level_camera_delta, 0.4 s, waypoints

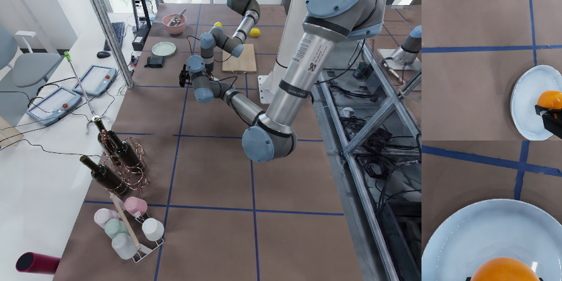R -29 963 1109, 0 100 1, -12 -1 99, 66. L -57 855 920, 6 90 42, 13 -43 90, 87. Camera 1001, -1 83 56, 100 1 0

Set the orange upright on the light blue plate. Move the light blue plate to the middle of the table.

R500500496500500500460 L500500500500500500501
